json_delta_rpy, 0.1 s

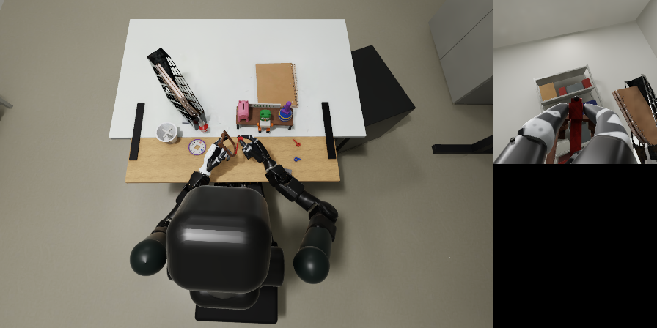R 434 -7 240, 23 81 54, 95 -6 -31, 13, tips 6 57 209, 13 86 202, -3 55 138, -25 64 135, -47 75 136. L 428 46 191, 28 -55 79, 94 -3 -35, 72, tips 4 29 178, 14 148 185, 25 88 133, 47 96 126, 69 107 120. Camera 31 -35 1120, 32 0 -95, 4 -100 1

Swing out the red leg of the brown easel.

{"right": {"position": {"x": -0.6, "y": -0.8, "z": -1.9}, "rotation": {"roll": 0.6, "pitch": 0.2, "yaw": -0.4}, "grip": 0.00}, "left": {"position": {"x": 0.0, "y": 0.0, "z": -1.3}, "rotation": {"roll": 0.0, "pitch": 0.2, "yaw": 0.1}, "grip": 0.27}}
